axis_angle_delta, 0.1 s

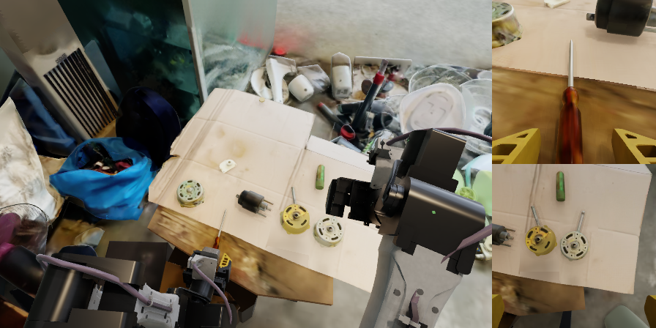R 275 -274 321, 48 0 -88, 0 -100 0, 94. L 194 17 19, 93 0 -37, 1 -100 3, 47. Camera 10 -113 811, 52 12 -85, 23 -97 0

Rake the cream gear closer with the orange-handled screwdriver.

right position: 0.0 0.0 0.0
left position: 0.2 0.4 -0.5; rotation: 0.73 0.68 -0.04 1.9; gripper: 4.7
